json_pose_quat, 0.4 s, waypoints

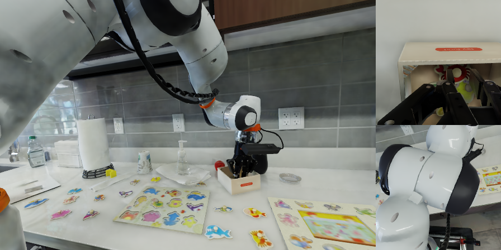R 630 -209 39, 0 13 -99, -67 74 10, 23. Camera -8 -313 352, 88 46 -11, 46 -89 -7
{"arm": {"position": [0.630, -0.209, 0.039], "rotation": [0.023, -0.355, 0.932, 0.064], "gripper": 0.023}}

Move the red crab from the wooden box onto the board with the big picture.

{"arm": {"position": [0.630, -0.211, 0.029], "rotation": [0.026, -0.360, 0.931, 0.049], "gripper": 0.024}}
